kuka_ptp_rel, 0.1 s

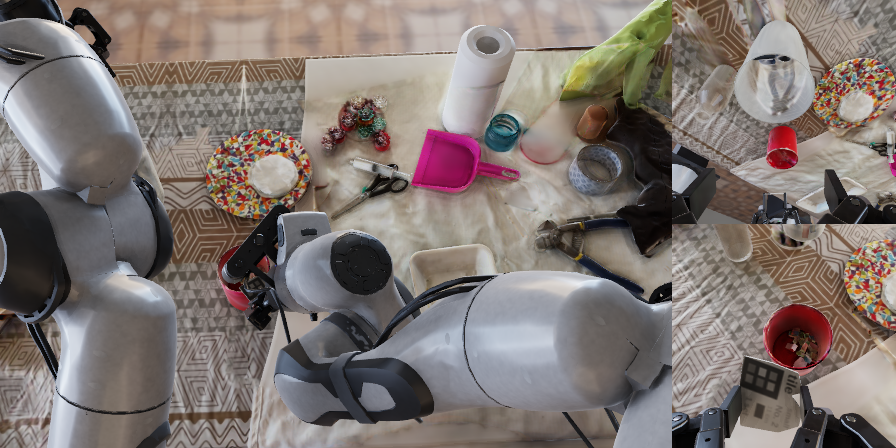R joints 56 3 -3 -147 18 177 -18, 360 133 154, 27 37 -89, 79 -61 -1, 52. L joints 163 -53 -111 -54 -58 56 -18, 614 381 324, -31 -35 -88, 73 -68 1, 88. Camera -16 44 1112, 45 -2 -89, -5 -100 0

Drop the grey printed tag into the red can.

R: PTP_REL {A1 -9.44, A2 1.43, A3 9.91, A4 0.27, A5 2.23, A6 2.97, A7 -2.68}
R: GRIP(11.8)
L: GRIP(88.0)
